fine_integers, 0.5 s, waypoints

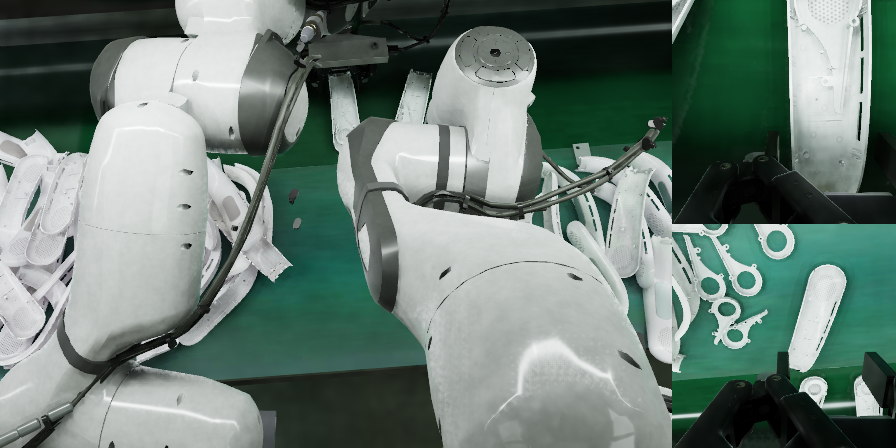R 357 -112 213, 23 -1 -97, 2 100 0, 59. L 692 42 16, -10 0 -99, -12 99 1, 74. Camera -96 11 939, 47 3 -88, 2 -100 -2
35696,-11184,21287,334,29121,-60,5875,69198,4155,1580,1875,-30353,-59,7371

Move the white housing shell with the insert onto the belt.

35696,-11184,21287,339,29122,-68,5894,68959,3872,2231,1976,-30302,59,7378
